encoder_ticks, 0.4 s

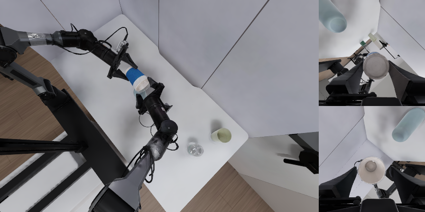R joints 13 95 -60 85 55 22, 349 -49 264, 27 90 -33, -76 -1 -65, 89. L joints -12 95 -61 -86 56 -22, 352 44 270, 27 -91 -32, 75 -1 66, 61. Camera 232 -269 832, 19 20 -96, 74 -67 0
2194,3125,1368,3016,2675,2297,89,1908,3125,1350,1073,2683,1799,61

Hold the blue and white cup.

2196,3126,1366,3021,2671,2298,81,1908,3124,1350,1073,2683,1798,59
